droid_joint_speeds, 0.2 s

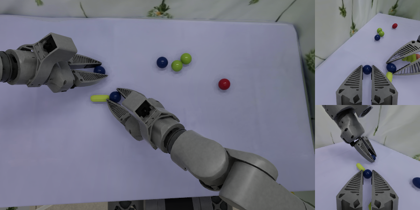R joints -37 -16 -52 -95 41 -50 -9, 594 184 27, 54 58 -62, 73 -68 0, 33. L joints -10 40 114 -41 -62 3 -55, 675 232 24, 27 -54 -80, -90 -44 0, 34. Camera 440 103 622, 21 -6 -98, -3 -100 5

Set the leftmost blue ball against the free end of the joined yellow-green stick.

[0.00, 0.00, 0.00, 0.00, 0.00, 0.00, 0.00, 0.79, -0.01, 0.01, 0.00, -0.02, 0.01, 0.02, 0.01, 0.78]
